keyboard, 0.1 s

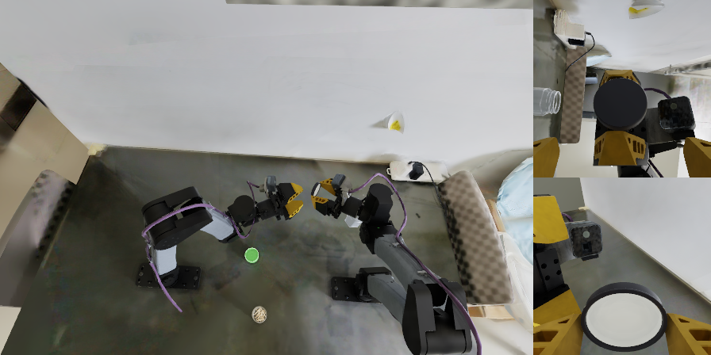R 164 753 360, -82 19 54, 55 2 83, 48. L 102 755 343, 93 -9 36, -13 -99 10, 77. Camera 930, 0 88 48, 100 0 0

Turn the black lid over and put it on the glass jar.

R> x10 L> x1
